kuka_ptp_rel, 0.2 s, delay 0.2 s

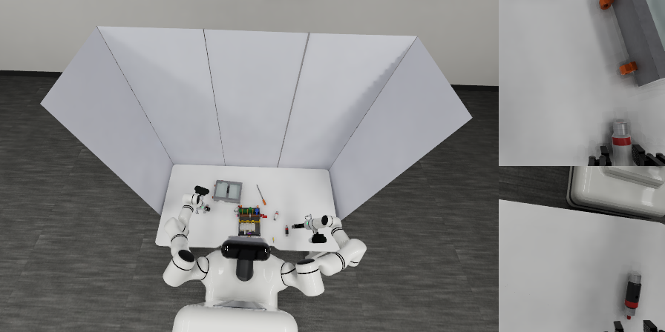R joints 21 71 -134 -69 100 48 168, 309 -300 83, 14 35 -93, -18 93 33, 28. L joints -44 -102 105 33 -49 -57 13, 410 302 17, 16 -3 -99, -25 -97 -1, 33. Camera -82 -11 1504, 50 2 -87, 6 -100 1

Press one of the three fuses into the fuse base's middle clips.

R: GRIP(26.7)
L: PTP_REL {A1 -0.24, A2 -0.09, A3 0.10, A4 -0.32, A5 0.09, A6 0.01, A7 0.05}
L: GRIP(7.7)
